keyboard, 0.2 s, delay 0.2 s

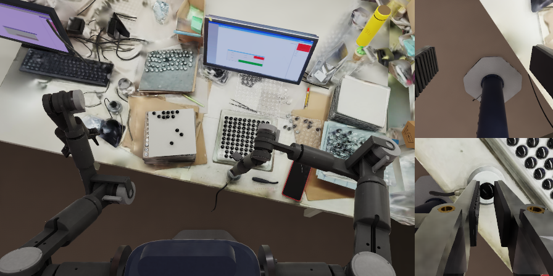R 106 1236 352, -14 98 16, 78 0 63, 13. L -458 1157 401, -1 100 -7, 75 6 66, 75. Camera 1356, -1 93 36, 100 1 0

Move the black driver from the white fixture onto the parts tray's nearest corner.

R> a20 f18 w39 x5
